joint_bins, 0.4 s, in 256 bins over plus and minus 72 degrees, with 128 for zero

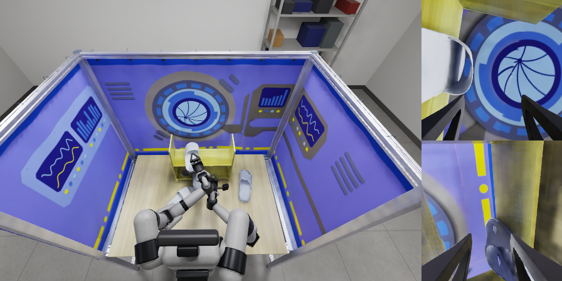R joints 0 25 -44 -101 118 -47 2, 517 -104 138, 93 -8 -35, -35 8 -93, 42. L joints -13 0 -51 -95 107 -77 3, 562 26 328, 93 36 -7, 0 19 98, 63. Camera -128 -58 1310, 65 -2 -76, -3 -100 1

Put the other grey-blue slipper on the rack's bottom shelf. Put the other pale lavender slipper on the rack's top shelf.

151 151 164 107 146 155 126 110 165 177 137 86 135 176 83 141
